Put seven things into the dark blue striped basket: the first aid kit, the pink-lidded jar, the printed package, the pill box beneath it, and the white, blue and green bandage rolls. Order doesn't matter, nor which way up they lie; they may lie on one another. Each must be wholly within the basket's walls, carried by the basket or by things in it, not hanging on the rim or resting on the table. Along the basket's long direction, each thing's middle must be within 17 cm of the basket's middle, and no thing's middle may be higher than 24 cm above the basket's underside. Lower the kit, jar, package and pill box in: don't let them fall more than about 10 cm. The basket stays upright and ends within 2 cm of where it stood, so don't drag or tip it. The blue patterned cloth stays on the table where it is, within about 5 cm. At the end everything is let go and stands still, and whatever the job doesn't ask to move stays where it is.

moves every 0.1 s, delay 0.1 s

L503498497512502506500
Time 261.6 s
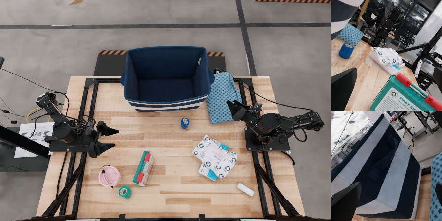C565 R577709360440506580560569540080 L448708316600500504503449414080

L505497493525503513500
L507495491532505517500
L508496490534507518500
L510496490533508518500
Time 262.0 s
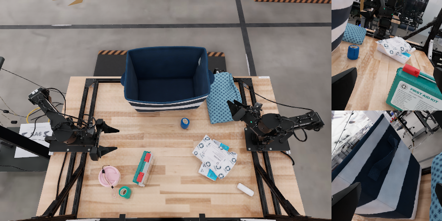C565 R577709360440506580560569540080 L451706313598519501504486401080

L510495489533509519500
L511495489532510520500
L511494489531512520500
L512495488530514521500
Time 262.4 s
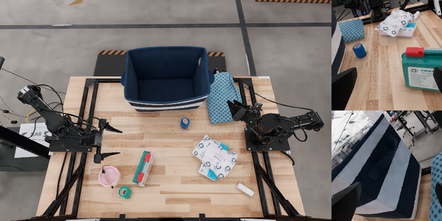C565 R577709360440506580560569540080 L455704308590544502487530405080

L512495488529515521500
L513495487528517522500
L513494487526518522500
L514494486524521523500
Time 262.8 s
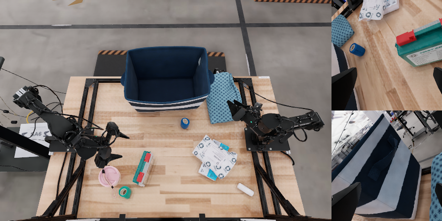C565 R577709360440506580560569540080 L460703302572569506453554430080

L515494486522523523500
L515495485520526523500
L515495484518527523500
L516496484514529522500
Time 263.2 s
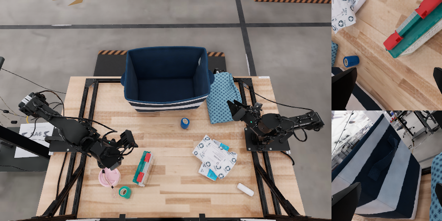C565 R577709360440506580560569540080 L466701296549587506419549468080

L517497483511531521500
L518501483507533520500
L518505481505535519500
L516521484502530516500
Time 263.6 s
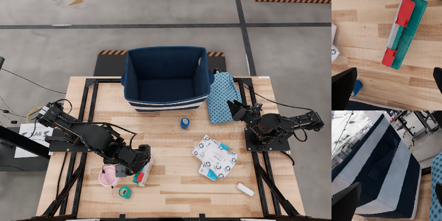C565 R577709360440506580560569540080 L474702289524597500404524513080

L514534486499525512500
L508534492499512507500
L502526498500503502500
L499513500
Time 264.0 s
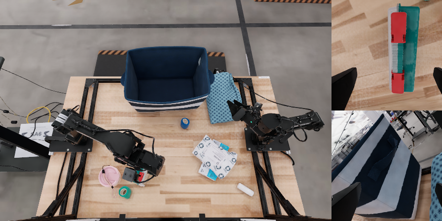C565 R577709360440506580560569540080 L477714286513599495407513533080

L499505500
hold
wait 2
L498513502502499505500
L497525503504499510500
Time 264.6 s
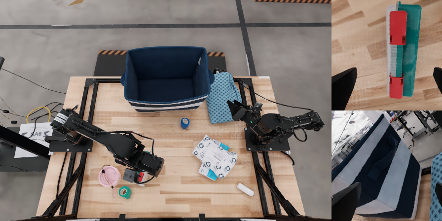C565 R577709360440506580560569540080 L476716286512599496406512533080

L497535503504499511500
L498537503503499508500
L499530501501500504500
L500522500
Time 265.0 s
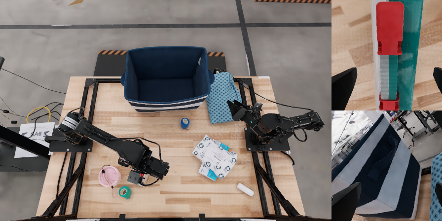C565 R577709360440506580560569540080 L475730287500600501405500532080

L500510499
L500504500
hold
hold
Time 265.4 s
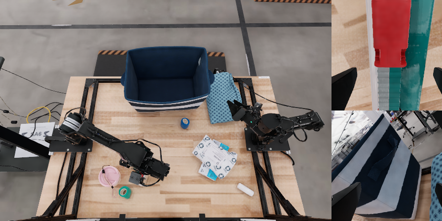C565 R577709360440506580560569540080 L475732287500600501405500532080

L500500500500500500460
L500500500500500500460
L500500500500500500460
L500500500500500500460
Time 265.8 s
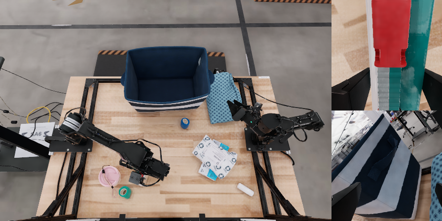C565 R577709360440506580560569540080 L475732287500600501405500532046

L500500500500500500460
L500500500500500500460
L500500500500500500460
hold
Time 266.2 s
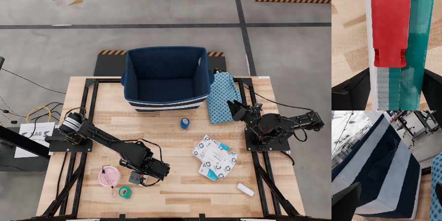C565 R577709360440506580560569540080 L475732287500600501405500532046

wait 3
R493503495503496489494 L500490500
R485505491505493478494 L499479501
R479508486506490470500 L502462504499501496490
R476510484507489467500 L503452509499502494490
R473511482506488465500 L510443522498504484490
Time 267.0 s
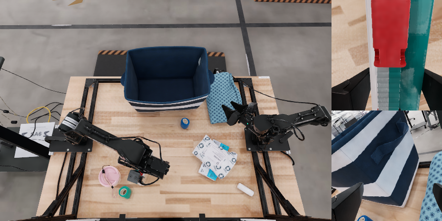C565 R570712355436523573575540553074 L476720288503600499406503533046

R471512481505488465500 L513441533497506477490
R467514478502487465500 L517442542499506470490
R464516475499486465500 L519445544501505468490
R455522472491483471500 L519448546504502468490
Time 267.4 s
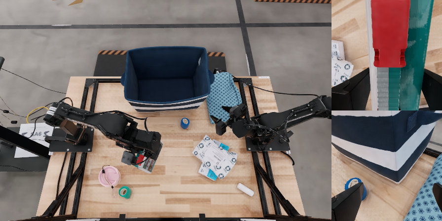C565 R557718347442552563573499568074 L483697303539592495416537540046

R449527469484482477500 L518448549506499468490
R452532481484486487500 L517450552506495469490
R460534495487491495500 L517452555506491470490
R474528506494496499500 L517462559499482474490
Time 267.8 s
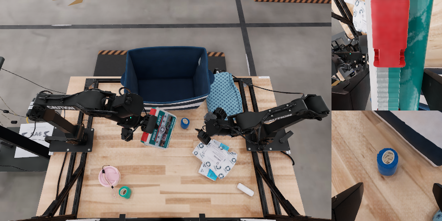C565 R539730340446575539559500581074 L491678324573568505436566540046

R484521508 L516468562491477477490
R494510505 L514480563482474481490
R499504502 L513488563478473483490
L514500565476476487490
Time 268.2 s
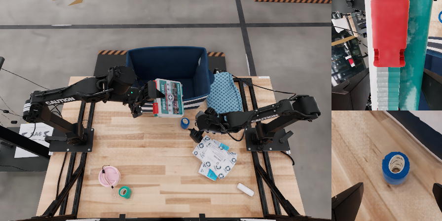C565 R535735342446576537557501582074 L498670349584549522449586504046

L515509566476478490490
L515525560485487499490
L516536553493495506490
L516549544499503511490
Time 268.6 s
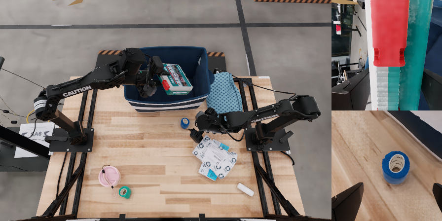C565 R535735342446576537557501582074 L504680374580553529453584473046

L516555536501508513490
L516561528503511514490
L516563525504513513490
L517562519506513511490
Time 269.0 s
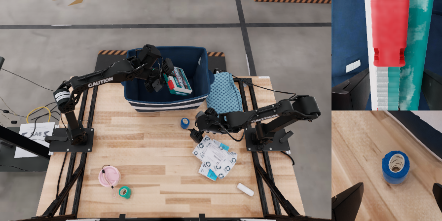C565 R535735342446576537557501582074 L509705386571567520435574482046

L518560514507512509490
L516548508505508505490
L514538505503504502490
L511525503
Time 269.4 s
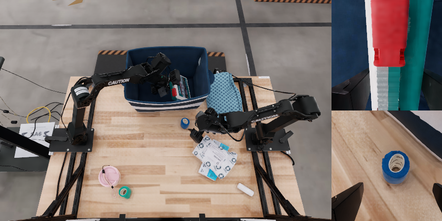C565 R535735342446576537557501582074 L515727390567572515427569495046

L509519502
L505509502
L502502501
L500498501
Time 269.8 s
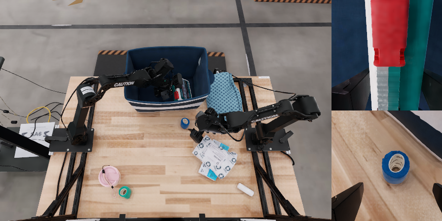C565 R535735342446576537557501582074 L517732390568572516428569496046

hold
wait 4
R493510505 L500499500500500500522
R486519509 L500499500500500500522
R481528514 L501499499500500500520
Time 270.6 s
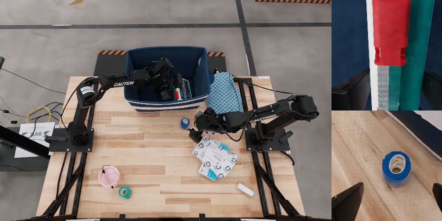C565 R532739343446576537558501582074 L517732390568572516428569496064

R480530515501500500500
R484525512
R488517509
R494508504
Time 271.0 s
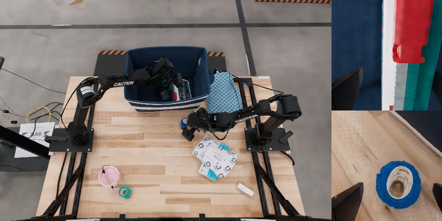C565 R526749348446575537558501582074 L517732390568572516428569496068

R498503501
hold
hold
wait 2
R500500500500500500460
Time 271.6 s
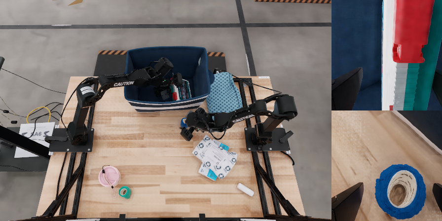C565 R526749349446575537558501582074 L517732390568572516428569496068

R500500501500500500460
R500500500500500500460
R500500500500500500460
R500500500500500500460
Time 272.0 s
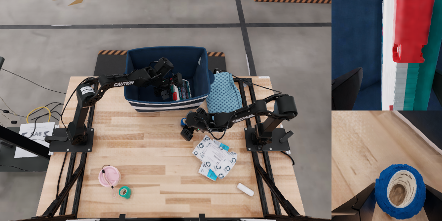C565 R526749349446576537558501582045 L517732390568572516428569496068

R500500500500500500460
hold
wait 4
R500490500 L493492499500500500512
R500480500 L487484497500500500512
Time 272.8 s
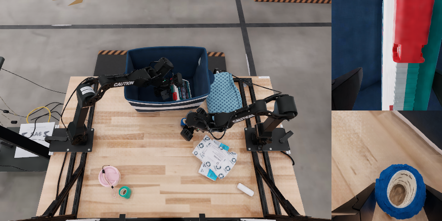C565 R526748349446576537558501582045 L517731390568572516428569496072

R500464497502501502490 L477471494498499500507
R500455493504502503490 L470462493497498499500
R496442486503504509490 L471456490485490498500
R493436481501506514490 L477453489474482496500
